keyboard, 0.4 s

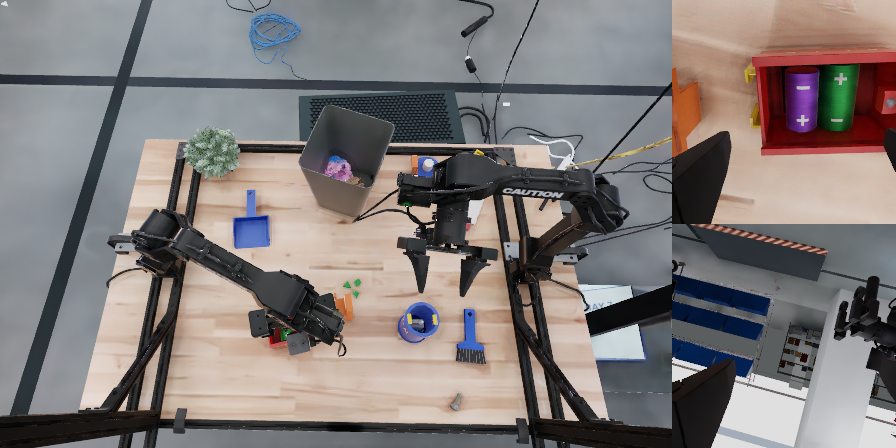R 198 727 186, -13 37 -92, 97 25 -3, 79. L -87 925 165, -1 100 4, -97 0 -23, 79. Camera 1031, 0 92 40, 100 0 0

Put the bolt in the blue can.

R> d4 f33 s26 i8 q11 j7
